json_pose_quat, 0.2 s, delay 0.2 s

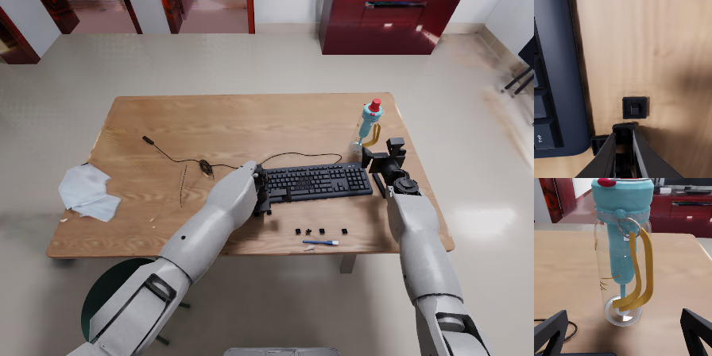R 758 -328 133, 98 7 -21, 7 -100 -1, 89. L 581 76 20, 1 -10 -99, -100 -5 -1, 14. Base. Head 0 56. Camera 158 60 842, 56 0 -83, -1 -100 0
{"right": {"position": [0.758, -0.328, 0.133], "rotation": [0.024, -0.777, -0.025, -0.629], "gripper": 0.089}, "left": {"position": [0.581, 0.076, 0.020], "rotation": [0.033, 0.725, -0.687, 0.039], "gripper": 0.014}, "base": [0.000, 0.000, 0.000], "head": [0.000, 0.971]}

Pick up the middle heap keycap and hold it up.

{"right": {"rotation": [0.025, -0.777, -0.024, -0.629], "gripper": 0.090}, "left": {"position": [0.581, 0.076, 0.018], "rotation": [0.034, 0.724, -0.688, 0.041], "gripper": 0.000}, "base": [0.000, 0.000, 0.001]}
